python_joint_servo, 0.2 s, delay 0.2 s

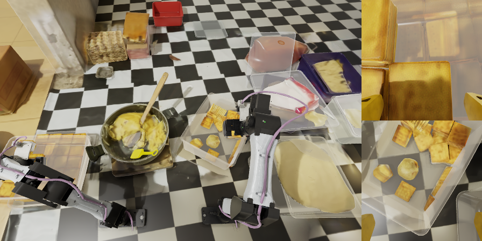R joints -13 78 98 -82 -6 -12, 282 -280 305, 47 -1 -88, 0 -100 2, 94. L joints 69 116 96 -47 28 65, 239 646 126, 56 16 -81, 3 -98 -18, 74. Camera -108 -17 967, 55 -3 -83, -3 -100 1
right.servo_j([-0.232, 1.363, 1.710, -1.437, -0.097, -0.212])
right.gripper.move(0.094)
left.servo_j([1.209, 2.030, 1.679, -0.814, 0.488, 1.139])
left.gripper.move(0.074)

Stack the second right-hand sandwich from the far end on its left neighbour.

left.servo_j([1.210, 2.052, 1.661, -0.789, 0.493, 1.146])
